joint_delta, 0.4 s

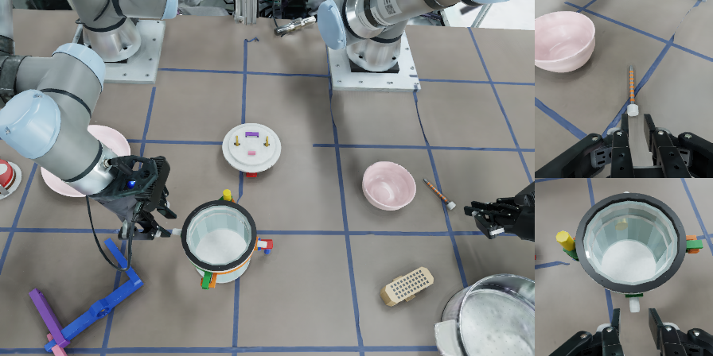R joints 89 -70 104 -129 -66 -81, 588 -136 127, 7 41 -91, 98 -17 -1, 34. L joints -59 -132 -76 -105 88 -182, 513 514 55, -58 -39 -72, -56 83 0, 20. Camera 876 14 801, -50 5 -86, 1 100 5

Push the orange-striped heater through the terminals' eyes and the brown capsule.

R500500500500500500499 L498501486514502502514
